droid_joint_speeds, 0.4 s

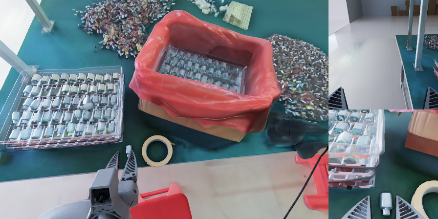R joints -87 -48 1 -122 52 -25 -26, 462 -341 43, 77 -3 -64, 1 -100 5, 34. L joints 128 -4 -9 -164 -5 16 -5, 341 273 276, 94 3 -35, 2 -100 -3, 119. Camera 365 -429 547, 45 -10 -89, -10 -99 6

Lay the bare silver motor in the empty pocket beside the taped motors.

[0.12, 0.02, -0.09, 0.16, -0.04, 0.04, 0.08, 0.71, 0.00, 0.00, 0.00, 0.00, 0.00, 0.00, 0.00, 0.01]
